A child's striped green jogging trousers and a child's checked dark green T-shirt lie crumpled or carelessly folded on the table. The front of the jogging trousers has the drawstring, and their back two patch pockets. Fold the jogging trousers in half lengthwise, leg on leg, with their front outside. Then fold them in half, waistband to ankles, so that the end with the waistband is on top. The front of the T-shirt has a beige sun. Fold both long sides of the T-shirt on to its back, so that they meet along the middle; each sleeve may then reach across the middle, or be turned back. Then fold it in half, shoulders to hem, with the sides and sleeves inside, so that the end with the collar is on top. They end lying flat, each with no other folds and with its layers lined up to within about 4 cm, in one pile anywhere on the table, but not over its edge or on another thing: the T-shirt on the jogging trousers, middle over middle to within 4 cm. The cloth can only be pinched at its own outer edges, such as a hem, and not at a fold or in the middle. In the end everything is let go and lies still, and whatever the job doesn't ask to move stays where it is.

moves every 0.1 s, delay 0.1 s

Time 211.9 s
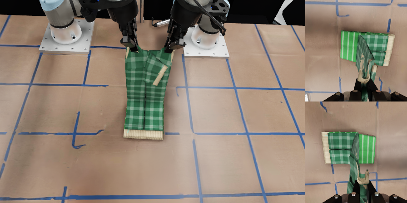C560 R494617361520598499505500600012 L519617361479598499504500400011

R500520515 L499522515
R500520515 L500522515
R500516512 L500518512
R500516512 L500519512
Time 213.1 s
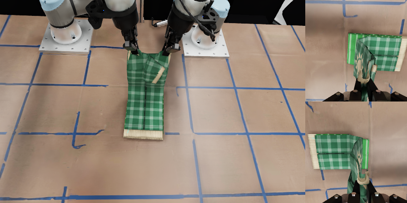C560 R494630371520598499505500600012 L519630370479598499503500400011

R500514511 L500516511
R500513510 L500516511
R500513510 L500515510
R500512509 L499514509
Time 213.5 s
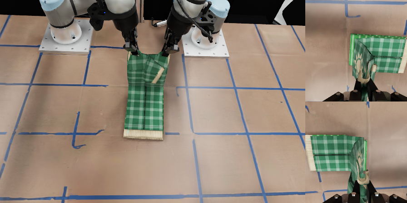C560 R494634373520598499505500600012 L519634373479598499503500400011

R500511508 L499513508
R500510507 L499512508
R500509506 L499511507
R500508506 L500510507
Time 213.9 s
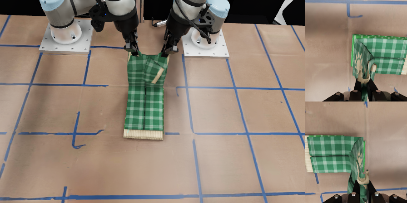C560 R494637375520598499505500600012 L519637375479598499503500400011

R500507505 L500509506
R500506505 L500508505
R500505505500499499490 L500507505
R500504504 L499506504
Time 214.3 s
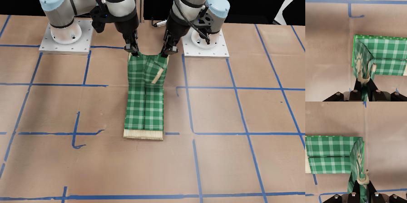C560 R494639376520598499505500600012 L519639376479598499503500400011

R500504504 L499506504
R500504503 L499506504
R500504503 L500506504
R499503503 L500506504
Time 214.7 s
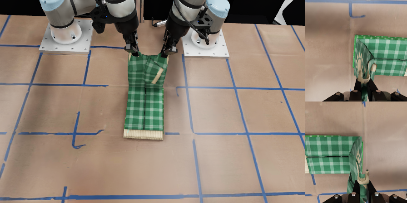C560 R494640377521598500504499600012 L519639377479598499503500400011

R500503503 L500505503
R500503503 L500505503
R500503502 L499505503
R500503503 L499505503
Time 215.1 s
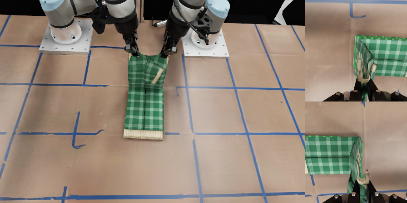C560 R494640378521598500504499600012 L519640377479598499503500400011

R500503502 L499505503
R500503503 L500505503
R500503503 L500505503
R500503503 L500505503
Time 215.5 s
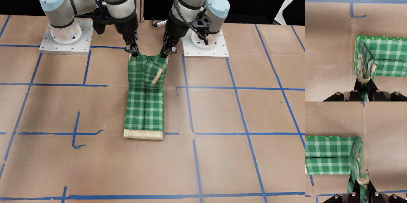C560 R494641378521598500504499600012 L519641378479598499503500400011

R500502502 L500504503
L500503502
L500503502
L500502501
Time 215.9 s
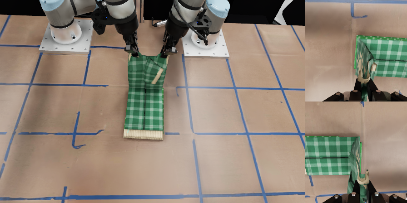C560 R494642379521598500504499600012 L519642378479598499503500400011

L499502501
L499502501
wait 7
R500501497502500500490 L500500496502501500490
R499502493504500500490 L500502493504501500490
R499504488507499500490 L499503488507502500490
